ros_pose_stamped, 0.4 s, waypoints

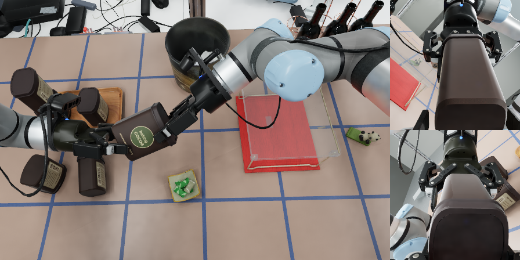R 416 94 297, -43 79 -43, 71 0 -71, 71. L 401 158 282, -10 -99 -8, -70 1 71, 87. Camera 183 1 804, 42 3 -91, -1 -100 -4
right_pose: {position: {x: 0.4157, y: 0.0939, z: 0.2973}, orientation: {x: -0.705, y: -0.467, z: -0.046, w: 0.532}}
right_gripper: {position: 0.0706}
left_pose: {position: {x: 0.4009, y: 0.1576, z: 0.2822}, orientation: {x: 0.667, y: -0.311, z: 0.225, w: 0.638}}
left_gripper: {position: 0.0869}

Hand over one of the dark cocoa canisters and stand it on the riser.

right_pose: {position: {x: 0.4214, y: 0.0838, z: 0.3054}, orientation: {x: -0.705, y: -0.468, z: -0.047, w: 0.531}}
right_gripper: {position: 0.0303}
left_pose: {position: {x: 0.4011, y: 0.1577, z: 0.2817}, orientation: {x: 0.668, y: -0.310, z: 0.225, w: 0.638}}
left_gripper: {position: 0.0875}
